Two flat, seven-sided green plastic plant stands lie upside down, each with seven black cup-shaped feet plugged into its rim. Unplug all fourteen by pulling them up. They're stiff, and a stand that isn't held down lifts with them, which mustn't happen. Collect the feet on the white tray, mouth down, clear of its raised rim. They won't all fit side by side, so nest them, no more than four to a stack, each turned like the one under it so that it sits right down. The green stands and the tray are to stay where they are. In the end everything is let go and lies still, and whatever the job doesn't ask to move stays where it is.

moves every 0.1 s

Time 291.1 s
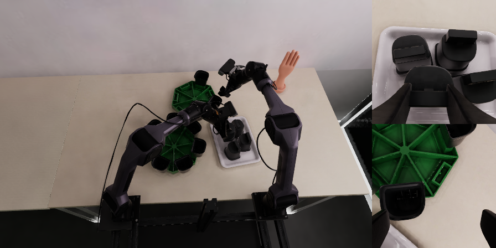C560 R546710421466588534563494577097 L547723373559580510519498402039

L500514500
L501513501
L501511502
L501510503
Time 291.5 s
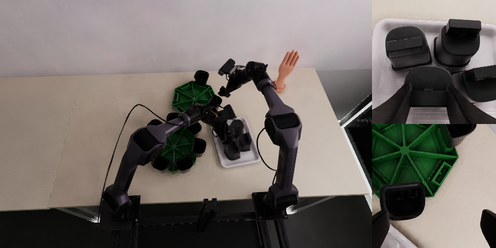C560 R546710421466588534563494577097 L546728372558581509519498402039

L501507503
L501506503
L501506503
L501507503
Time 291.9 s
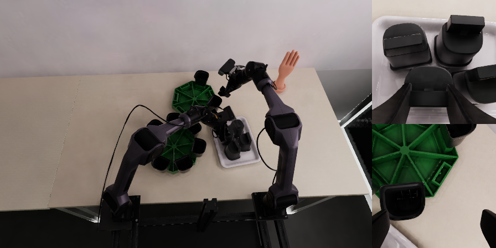C560 R546710421466588534563494577098 L547731373559580509518498402039

L500507502
L500506502
L500504502
L501501503
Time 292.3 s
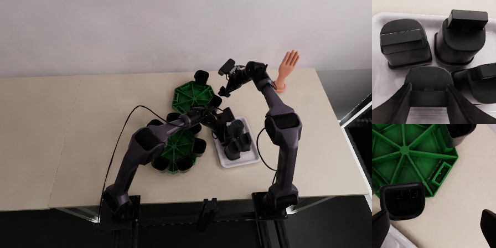C560 R546710421466588534563494577098 L546733372559581509518498402039

L501500503
L500500503
L501499503
L501499503
L500499502
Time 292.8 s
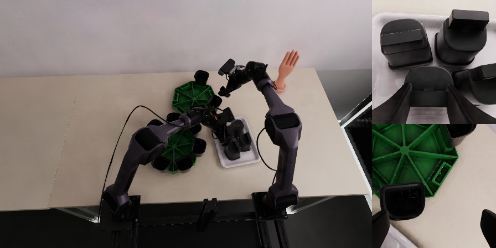C560 R546710421466588534563494577098 L547733373559580510519498402039

L500499502
hold
hold
hold
R495504499499499500500 L500499501500500500518
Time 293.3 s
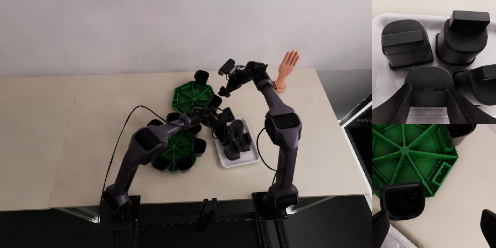C560 R546710421466588534563494577098 L547733373559580510519499402042

R491507498499498499500 L500500501500500500518
R484514495497496499500 L498492500500500500512
R478521493496495499500 L496485500
R478522492495495499500 L492471499
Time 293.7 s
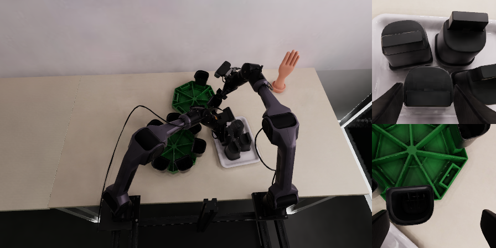C560 R542714420466589531560496580098 L546731372559580510518498402056

R479521492496495499500 L488459498
R484517493497496499500 L488459498
R488513495497497499500 L485459500
R491511496497498499500 L482460501500499502500
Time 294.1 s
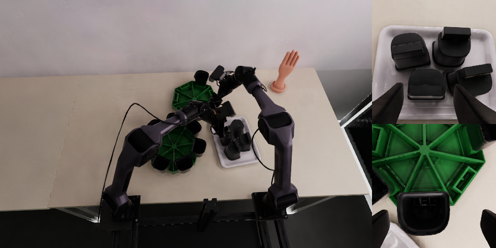C560 R537718418465590527557497582098 L545720372560579510518498402056

R492511496 L479458502499498502500
R494508497 L483470502
R496506497 L480471504499496501460
R497507497 L476470506498494502460
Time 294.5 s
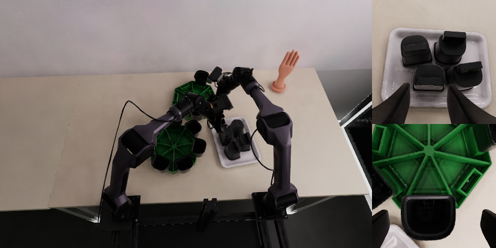C560 R535719417465590525555498583098 L539708372559580510520497402032

R497508498498500500500 L471465508498493502460
R497508498 L466465513497491502478
R497507498 L463469517496489501495
R497506498 L462474520495487501500
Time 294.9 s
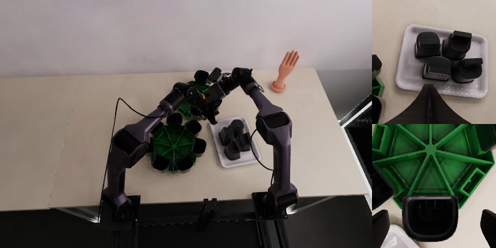C560 R534720417466591525555498584098 L530698377558580513530494405000

R497505498 L462481524494486500500
R498505498498500500500 L462487526493485500500
R498506498 L465491525493486500500
R498506498 L468496527492485498500
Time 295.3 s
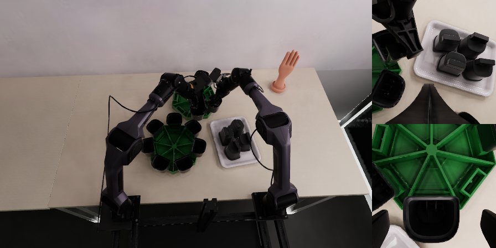C560 R534721416466591524555498584098 L519693386556581517545488411000

R498505498 L470502530492485497500
R498503499 L475506527492486497500
R499502499 L476510528491486497500
L476513528490485496500
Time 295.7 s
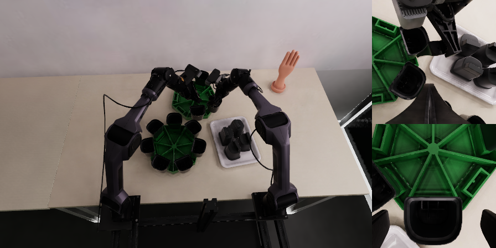C560 R533722416466591523554499584098 L511695396556580521558480421000

L480512523491487496500
L480515525491486496500
L481518528491484495500
L485515524492487495500
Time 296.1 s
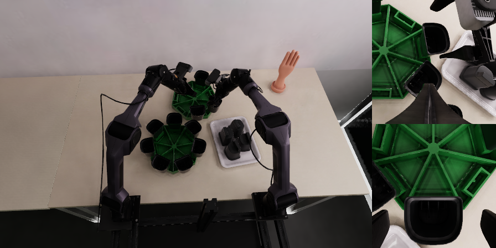C560 R533722416466591523554499584098 L505701405556580521568470433000

L487518527493485495500
L488519530493483494500
L491515525494485495500
L495518526494484495500
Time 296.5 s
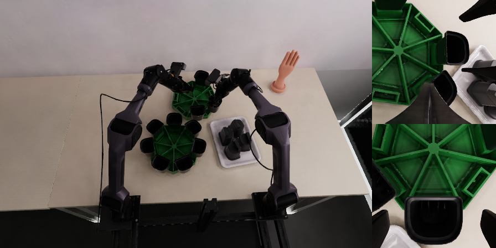C560 R533722416466591523554499584098 L501707413556579525576462448000

L498521528494482494500
L506525529494478493500
L513527528493477493500
L519524524494478493500
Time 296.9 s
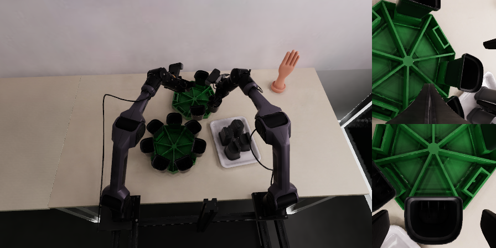C560 R533722416466591523554499584098 L503716422555577531583453470000

L523518518496481494500
L521513513498485495500
L516508513498486495500
L511506513498487495500
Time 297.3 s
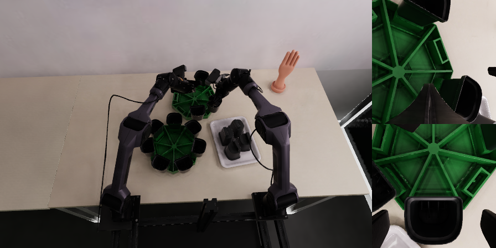C560 R533722416466591523554499584098 L510722426554575538584446487000

L507505513498488496500
L505504511499490497500
L501502509499492498500
L499501508499493498500
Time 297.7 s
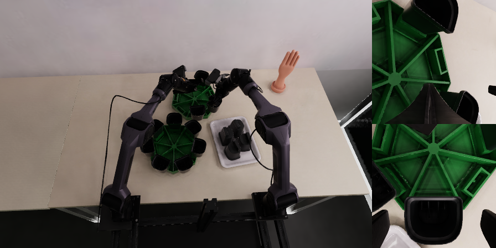C560 R533722416466591523554499584098 L511724429553574541582443499000

L496500509499493498500
L495500509499493498500
L495500508500495499500
L495499506501497500500
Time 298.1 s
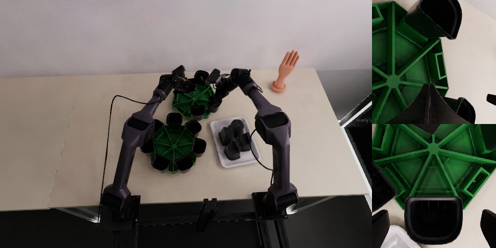C560 R533722416466591523554499584098 L512724430552574543580440505000

L496498504
L496498504
L496499503
L495499503
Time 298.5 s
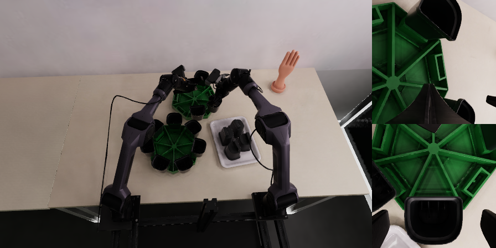C560 R533722416466591523554499584098 L511724431552573543580440505000

L497499502
L498499501
L498499501
hold
